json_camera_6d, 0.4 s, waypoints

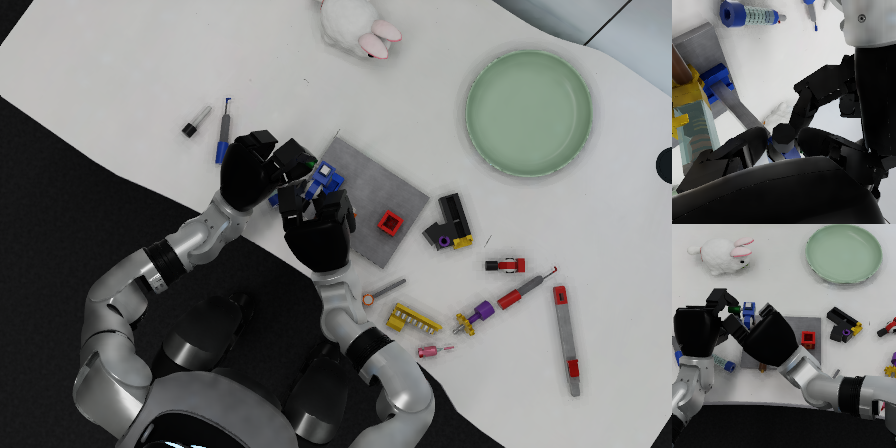R -36 -52 1266, -5 -81 59, -62 -44 -66, 25, tips -10 58 134, -11 91 132, -47 33 64. L -41 -93 1265, 82 -34 46, 28 -47 -84, 13, tips 4 71 123, 6 91 128, 44 39 55. Camera 1392, 0 -7 -100
{"right": {"position": [-0.036, -0.052, 1.266], "rotation": [-0.786, 0.397, 0.475, -0.616, -0.436, -0.656], "gripper": 0.025, "thumb": [-0.010, 0.058, 0.134], "index": [-0.011, 0.091, 0.132], "middle": [-0.047, 0.033, 0.064]}, "left": {"position": [-0.041, -0.093, 1.265], "rotation": [-0.500, -0.816, 0.289, 0.278, -0.468, -0.839], "gripper": 0.013, "thumb": [0.004, 0.071, 0.123], "index": [0.006, 0.091, 0.128], "middle": [0.044, 0.039, 0.055]}}

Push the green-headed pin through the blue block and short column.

{"right": {"position": [-0.036, -0.052, 1.266], "rotation": [-0.786, 0.394, 0.476, -0.616, -0.432, -0.658], "gripper": 0.040, "thumb": [-0.011, 0.054, 0.135], "index": [-0.011, 0.094, 0.132], "middle": [-0.047, 0.033, 0.064]}, "left": {"position": [-0.041, -0.093, 1.265], "rotation": [-0.494, -0.821, 0.287, 0.284, -0.464, -0.839], "gripper": 0.000, "thumb": [0.003, 0.071, 0.122], "index": [0.006, 0.092, 0.129], "middle": [0.044, 0.039, 0.055]}}
